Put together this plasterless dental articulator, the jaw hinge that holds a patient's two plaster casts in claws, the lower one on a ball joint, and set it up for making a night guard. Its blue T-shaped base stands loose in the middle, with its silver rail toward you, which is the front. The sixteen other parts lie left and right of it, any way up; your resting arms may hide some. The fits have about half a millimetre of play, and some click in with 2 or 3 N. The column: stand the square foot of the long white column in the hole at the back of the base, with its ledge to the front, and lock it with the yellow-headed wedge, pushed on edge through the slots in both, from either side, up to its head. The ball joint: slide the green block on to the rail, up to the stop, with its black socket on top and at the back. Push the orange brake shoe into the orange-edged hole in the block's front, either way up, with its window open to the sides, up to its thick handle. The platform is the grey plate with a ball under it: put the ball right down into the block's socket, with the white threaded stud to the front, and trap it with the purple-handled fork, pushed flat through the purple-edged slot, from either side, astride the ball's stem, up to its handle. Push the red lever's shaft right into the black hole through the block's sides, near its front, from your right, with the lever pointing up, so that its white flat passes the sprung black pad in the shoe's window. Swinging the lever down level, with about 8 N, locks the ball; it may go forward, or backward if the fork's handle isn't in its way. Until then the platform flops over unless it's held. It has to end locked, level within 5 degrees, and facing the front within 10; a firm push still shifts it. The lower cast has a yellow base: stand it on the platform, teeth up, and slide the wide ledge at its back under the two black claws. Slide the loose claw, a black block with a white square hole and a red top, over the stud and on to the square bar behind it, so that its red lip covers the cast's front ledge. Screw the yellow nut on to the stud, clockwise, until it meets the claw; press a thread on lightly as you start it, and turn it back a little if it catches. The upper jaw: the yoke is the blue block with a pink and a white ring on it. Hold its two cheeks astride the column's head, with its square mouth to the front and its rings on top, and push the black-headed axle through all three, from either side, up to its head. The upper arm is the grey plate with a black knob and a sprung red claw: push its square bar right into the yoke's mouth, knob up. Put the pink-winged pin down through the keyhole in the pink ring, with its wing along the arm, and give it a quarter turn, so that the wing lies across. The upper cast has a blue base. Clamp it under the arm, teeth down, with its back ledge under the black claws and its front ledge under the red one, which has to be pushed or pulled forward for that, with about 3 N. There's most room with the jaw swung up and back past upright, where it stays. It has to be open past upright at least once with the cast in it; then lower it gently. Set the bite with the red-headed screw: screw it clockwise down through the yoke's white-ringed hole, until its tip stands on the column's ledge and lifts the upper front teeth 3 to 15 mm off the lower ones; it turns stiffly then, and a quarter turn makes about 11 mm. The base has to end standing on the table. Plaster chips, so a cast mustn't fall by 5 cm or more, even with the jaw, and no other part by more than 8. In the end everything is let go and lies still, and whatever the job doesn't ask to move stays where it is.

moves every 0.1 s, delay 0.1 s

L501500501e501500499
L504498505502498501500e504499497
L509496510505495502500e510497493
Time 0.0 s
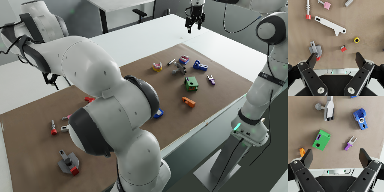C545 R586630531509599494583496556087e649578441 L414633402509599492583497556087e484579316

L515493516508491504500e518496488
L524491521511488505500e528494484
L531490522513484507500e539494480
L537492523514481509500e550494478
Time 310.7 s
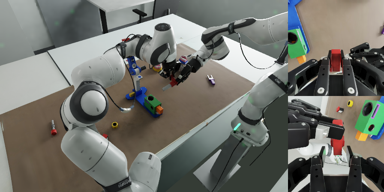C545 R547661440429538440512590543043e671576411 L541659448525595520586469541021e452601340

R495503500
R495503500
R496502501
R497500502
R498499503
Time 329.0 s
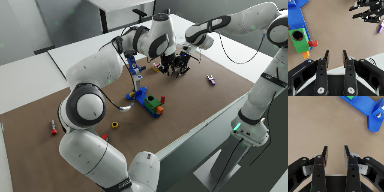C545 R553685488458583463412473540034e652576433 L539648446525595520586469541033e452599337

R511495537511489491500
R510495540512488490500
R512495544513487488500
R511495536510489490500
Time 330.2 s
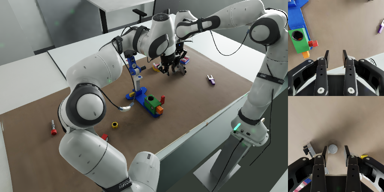C545 R560682523500600492400499494034e641581445 L539648446525595520586469541033e452599337

R510504540511479480500
R511504537510479480500
R509502528507484485500
R509502524506485485500
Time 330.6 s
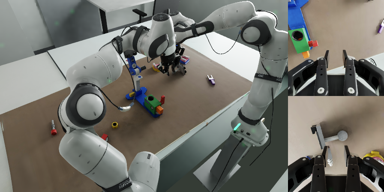C545 R562685532518598504404518477034e635585449 L539648446525595520586469541033e452599337

R511501522506486485500
R512501521506486485500
R510499517505489489500
R509499515503492492500
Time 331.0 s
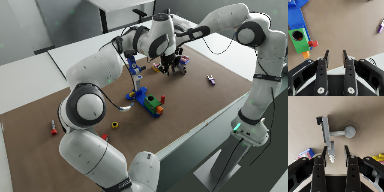C545 R563688536527596510410529468034e631587452 L539648446525595520586469541033e452599337

R510498514503494494500
R511498515503495494500
R511500514503495495500
R511501514502495495500
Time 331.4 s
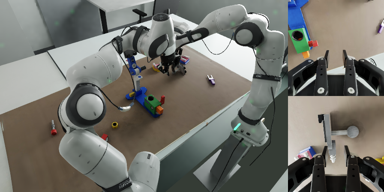C545 R564690538531594513412533465034e629589453 L539648446525595520586469541033e452599337

R510500513502496496500
R509498512502496496500
R507495512502496497500
R506494511503496497500
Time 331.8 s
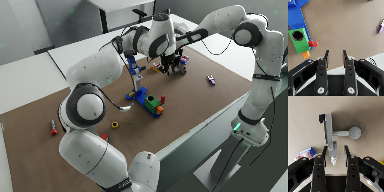C545 R565692538532594513413535465034e629589453 L539648446525595520586469541033e452599337

R506493511503496497500
R506493511503496497500
R505494509502496498500
R503496506501498499500
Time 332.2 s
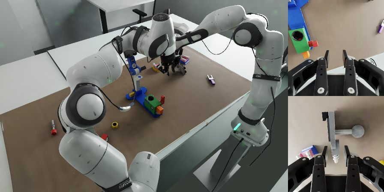C545 R566691540534593515414537464034e629589453 L539648446525595520586469541033e452599337

R502497502
hold
hold
hold
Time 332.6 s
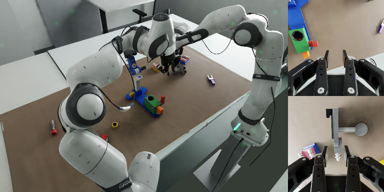C545 R567690541534593516415537463034e629589453 L539648446525595520586469541033e452599337

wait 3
R504507501
R506514502
R506514501
R506518502
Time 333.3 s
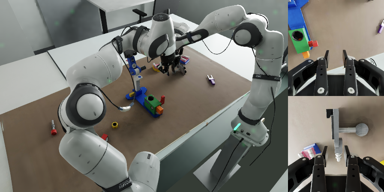C545 R567691541534593516415538463034e629589453 L539648446525595520586469541033e452599337

R505519502
R505519503
R504517503
R504515503
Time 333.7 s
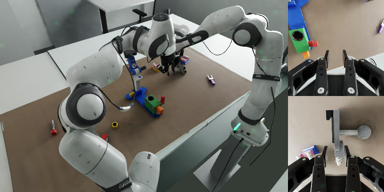C545 R569694542534593516415538462034e629589454 L539648446525595520586469541033e452599337

R503514503
R503513503
R503514503
R504514503
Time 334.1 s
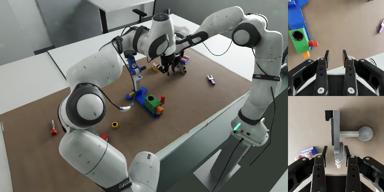C545 R570697542534593516416538462034e629590454 L539648446525595520586469541033e452599337

R503513503
R503511503
R502509502
R501508502
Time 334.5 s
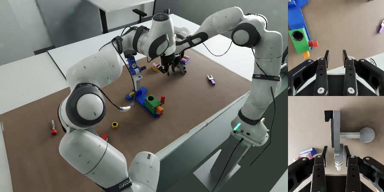C545 R570699542535592516416538462034e628590455 L539648446525595520586469541033e452599337

R501507502
R500507502
R500506502
R500505501
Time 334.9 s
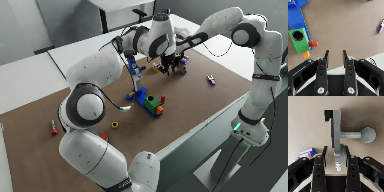C545 R571700543534593516416538462034e628590455 L539648446525595520586469541033e452599337

R499503499
R498501498
R498499498
R499498499
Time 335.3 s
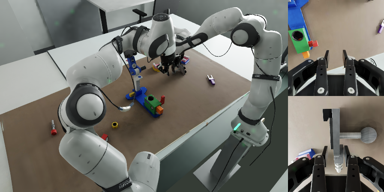C545 R571701543534593516415537462034e628591456 L539648446525595520586469541033e452599337

hold
hold
hold
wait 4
R500498500500499499466
